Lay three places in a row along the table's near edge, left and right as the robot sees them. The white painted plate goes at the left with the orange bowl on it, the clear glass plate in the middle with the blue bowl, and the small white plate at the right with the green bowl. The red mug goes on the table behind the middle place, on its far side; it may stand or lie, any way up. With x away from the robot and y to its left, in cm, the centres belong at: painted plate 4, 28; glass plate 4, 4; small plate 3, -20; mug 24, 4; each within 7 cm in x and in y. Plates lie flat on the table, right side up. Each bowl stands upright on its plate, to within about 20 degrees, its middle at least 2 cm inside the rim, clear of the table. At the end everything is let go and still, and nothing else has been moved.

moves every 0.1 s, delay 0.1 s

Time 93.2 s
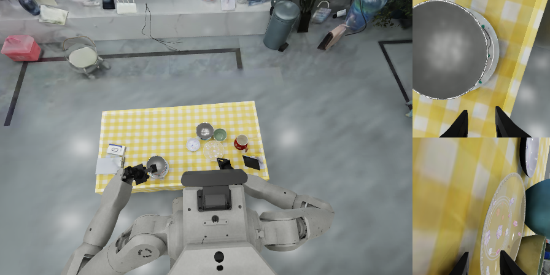C569 R525840340450552569480415549026e639770250 L419813310522596516532509406024e379754197

R495502510
R495502510
R495501510
R497501506499500500474
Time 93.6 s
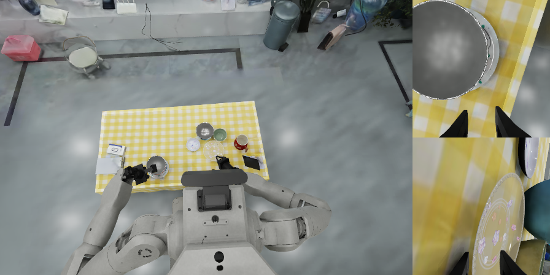C569 R523840343449552569480415549026e637772252 L419813310522596516532509406024e379754197

R498502502499500499474
R499500500500500500489
R498497501
R498497501
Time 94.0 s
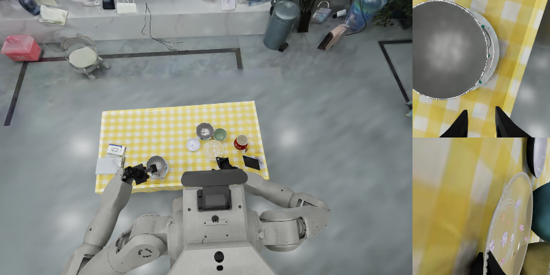C569 R524842343450554568478417551003e636772252 L419813310522596516532509406024e379754197

R498497501
R495493496
R493489490
R490484482
R491482478
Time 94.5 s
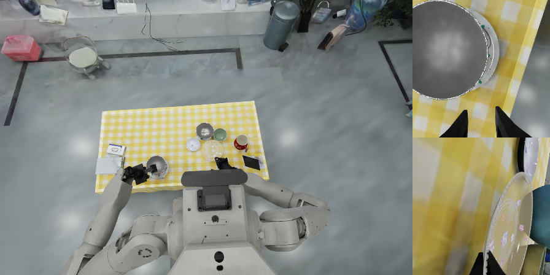C569 R520837341449552569480415549003e636772252 L419813310522596516532509406024e379754197

R493486480
R497492485
R501498493
R502499499
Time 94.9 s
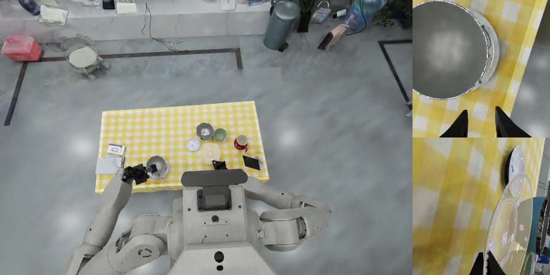C569 R517834334449553568480416550003e637772250 L419813310522596516532509406024e379754197

R502500500
R502499501
R502499501
R502500501
hold
